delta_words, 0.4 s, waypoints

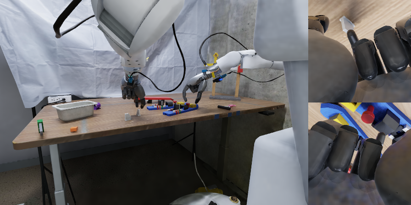R 203 164 860, 0 100 0, 64 0 -76, 55, tips -76 -134 221, -75 -199 222, -31 -144 124, -10 -148 122, 4 -150 111. L -71 172 756, 11 99 6, -59 2 80, 32, tips -52 141 226, -50 183 227, -23 143 133, -3 147 129, 11 154 117. Camera 228, 0 20 98, 100 0 0

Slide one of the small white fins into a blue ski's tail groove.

R right 0 open 3t500500500i500501500 L left 23 down 1 near 48 tipnear 3 ccw 4 tipleft 7 close 1
